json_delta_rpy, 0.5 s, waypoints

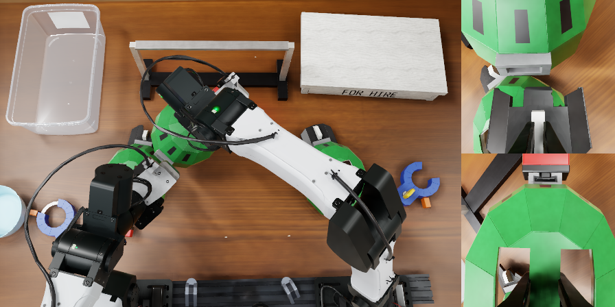R 347 86 148, 40 15 -90, -60 -70 -38, 18. L 221 189 135, 62 -19 -76, -63 -70 -34, 8. Camera 30 32 894, 31 -1 -95, -2 -100 0

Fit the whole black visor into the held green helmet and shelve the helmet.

{"right": {"position": {"x": -0.1, "y": 0.1, "z": 0.0}, "grip": 0.00}, "left": {"position": {"x": 7.3, "y": -1.2, "z": 15.4}, "rotation": {"roll": -0.5, "pitch": -1.4, "yaw": 0.6}, "grip": 0.00}}
